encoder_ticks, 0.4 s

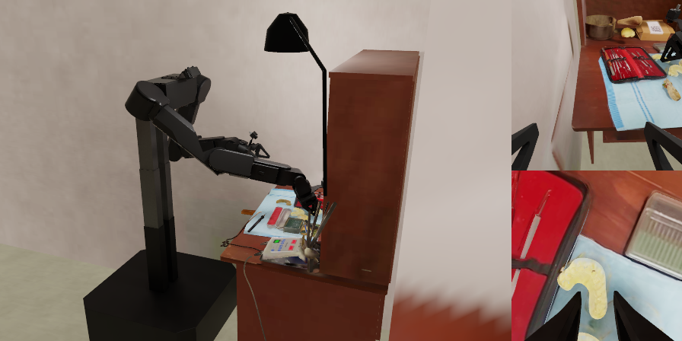R joints -53 -5 35 -26 -24 10 52, 635 -5 15, 36 23 -90, 51 -86 -2, 31. L joints -22 -6 3 123 5 1 -31, 333 241 124, 93 3 -35, 2 -100 -2, 100. Camera 1010 -1656 804, -33 88 -34, 93 35 0
1445,1987,2445,1747,1779,2157,2635,31,1797,1982,2082,3446,2108,2062,1690,100

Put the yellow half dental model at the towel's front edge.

1440,1985,2448,1758,1785,2156,2635,0,1797,1982,2082,3446,2108,2062,1690,99
